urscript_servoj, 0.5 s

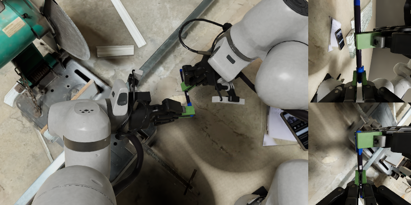R joints 53 -60 -61 -151 -28 125 -139, 408 -201 288, 18 46 -87, 33 81 49, 7. L joints -27 3 7 -136 -78 99 50, 346 -164 283, -38 -89 -26, -9 -25 96, 12. Camera 184 43 1000, 30 -19 -93, -53 -85 0
servoj([0.9319, -1.0408, -1.0701, -2.6369, -0.4866, 2.1735, -2.4173]) # right
rq_move(234) # right
servoj([-0.4669, 0.0484, 0.1213, -2.3798, -1.3559, 1.7265, 0.8730]) # left
rq_move(222) # left

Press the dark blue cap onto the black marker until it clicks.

servoj([0.8626, -1.0899, -1.0155, -2.7088, -0.4775, 2.1656, -2.3955]) # right
rq_move(255) # right
servoj([-0.4633, 0.1090, 0.1214, -2.3017, -1.3539, 1.7175, 0.8582]) # left
rq_move(255) # left
